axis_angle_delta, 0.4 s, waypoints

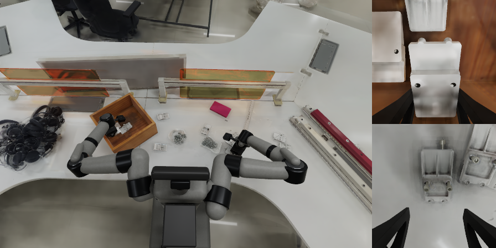R 290 -336 78, -1 -1 -100, 82 -57 0, 61. L 387 453 77, -8 7 -99, -77 -64 2, 44. Camera -163 -9 1229, 48 -1 -88, 2 -100 2

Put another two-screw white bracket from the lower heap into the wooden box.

right position: 0.0 0.1 -0.2; rotation: 0.95 -0.24 0.20 0.6; gripper: 6.2
left position: 0.3 0.2 -1.9; rotation: 0.58 -0.82 0.04 1.3; gripper: 0.0
